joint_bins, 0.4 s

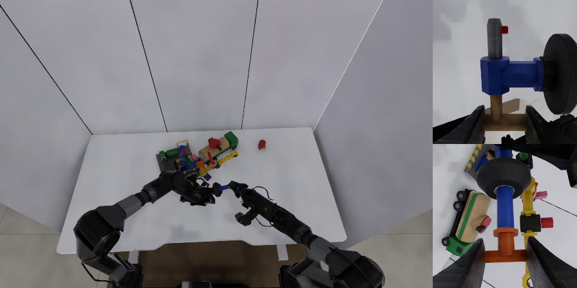R joints 34 71 -27 -30 -18 -88, 274 -86 224, 68 63 -39, 0 52 85, 35. L joints -39 93 -64 -31 48 -21, 239 14 168, 0 -52 -85, 3 -85 52, 34. Camera -105 -28 1071, 56 1 -83, 2 -100 -1

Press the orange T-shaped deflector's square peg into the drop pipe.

128 129 128 127 127 129 131 128 128 128 127 128 129 0
